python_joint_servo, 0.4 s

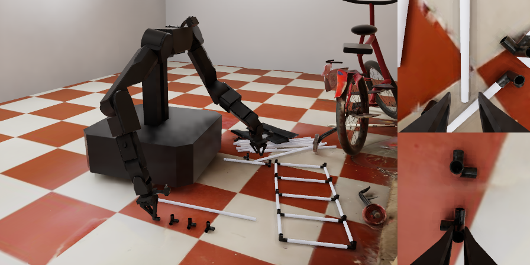R joints 12 56 49 -55 -59 10 3, 230 -527 38, 28 3 -96, 17 -99 2, 14. L joints 26 -10 -41 48 73 58 -26, 536 224 54, 14 16 -98, 72 -70 -1, 37. Torso joints 328. Base. Camera 849 -1698 878, -32 89 -34, 94 34 0
right.servo_j([0.203, 0.979, 0.863, -0.961, -1.031, 0.169, 0.051])
right.gripper.move(0.014)
left.servo_j([0.459, -0.177, -0.709, 0.831, 1.282, 1.013, -0.456])
left.gripper.move(0.037)
torso.move(0.328)
base.move(0.000, 0.000, 0.000)

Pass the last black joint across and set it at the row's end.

right.servo_j([0.198, 0.973, 0.864, -0.957, -1.027, 0.169, 0.051])
right.gripper.move(0.000)
left.servo_j([0.463, -0.174, -0.703, 0.821, 1.286, 1.013, -0.455])
left.gripper.move(0.038)
